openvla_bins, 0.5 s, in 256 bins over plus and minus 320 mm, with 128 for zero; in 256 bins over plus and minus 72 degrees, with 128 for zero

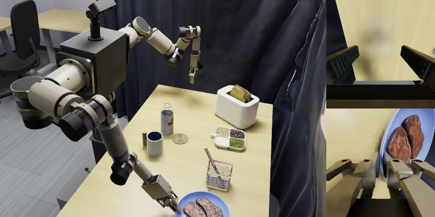R 57 410 1064, 58 74 33, 77 -38 -51, 6. L 192 -178 1665, -1 84 54, -32 51 -80, 76. Camera 968, 0 -83 -56

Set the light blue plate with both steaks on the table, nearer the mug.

128 124 125 128 128 128 0 128 128 128 128 128 128 255
